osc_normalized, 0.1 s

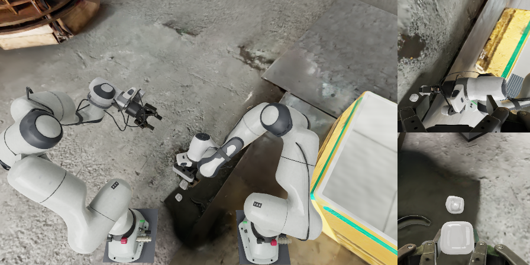R 223 59 57, -41 29 -86, 58 82 0, 45. L 463 191 313, -34 -81 -47, 18 -55 82, 87. Camera -121 -23 1302, 48 0 -88, 1 -100 0

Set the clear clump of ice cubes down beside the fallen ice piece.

[0.000, -0.001, -0.012, 0.000, 0.000, 0.000, 0.90, 0.001, 0.004, 0.002, 0.000, 0.000, 0.000, -1.00]
